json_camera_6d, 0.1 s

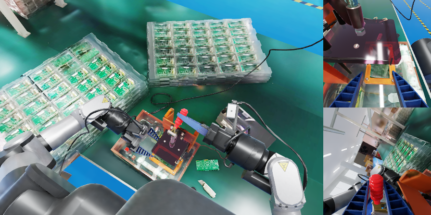R 61 29 594, -83 -49 26, 27 6 96, 28. L -29 166 800, 75 62 24, -50 76 -41, 59. Camera 917, 0 -47 -88
{"right": {"position": [0.061, 0.029, 0.594], "rotation": [0.485, -0.870, -0.083, 0.267, 0.057, 0.962], "gripper": 0.028}, "left": {"position": [-0.029, 0.166, 0.800], "rotation": [0.439, -0.192, -0.878, -0.495, 0.764, -0.414], "gripper": 0.059}}

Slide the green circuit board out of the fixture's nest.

{"right": {"position": [0.062, 0.028, 0.597], "rotation": [0.496, -0.868, -0.021, 0.231, 0.109, 0.967], "gripper": 0.000}, "left": {"position": [-0.025, 0.171, 0.801], "rotation": [0.427, -0.176, -0.887, -0.518, 0.756, -0.400], "gripper": 0.058}}
